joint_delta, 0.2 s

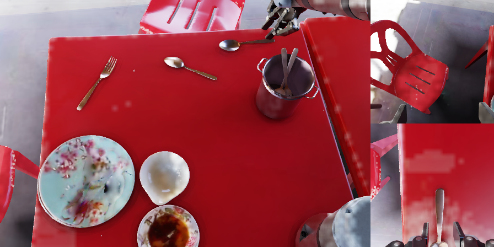R joints -101 -120 -100 -51 115 86, 592 -521 50, 6 42 -90, -99 13 0, 34. L joints -45 -53 -111 -86 70 41, 373 439 430, 47 -1 -88, 0 -100 1, 88. Camera 1 -5 875, 42 -19 -89, -35 -93 4

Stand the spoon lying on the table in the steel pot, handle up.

R502497501499497498499 L500500500500500500501
